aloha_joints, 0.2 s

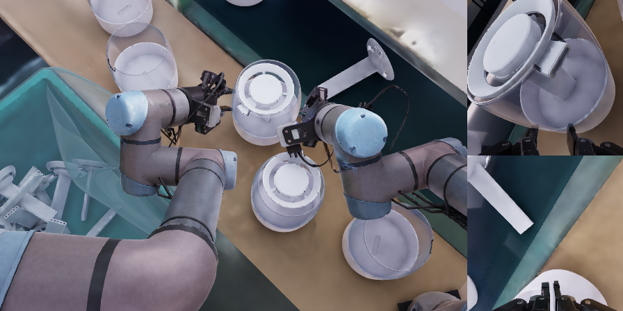R joints 95 -84 133 -171 -89 -64, 512 -88 118, 51 6 -86, -81 37 -46, 6. L joints 73 -66 119 -176 -123 -83, 584 73 115, 28 -66 -70, -74 32 -60, 36. Camera 148 156 1066, 30 -7 -95, -22 -98 0
[1.271, -1.148, 2.075, -3.073, -2.152, -1.450, 0.41, 1.656, -1.458, 2.324, -2.976, -1.561, -1.109, 0.07]

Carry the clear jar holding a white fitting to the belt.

[1.230, -1.138, 2.045, -3.037, -2.180, -1.417, 0.41, 1.632, -1.498, 2.363, -2.976, -1.569, -1.078, 0.07]
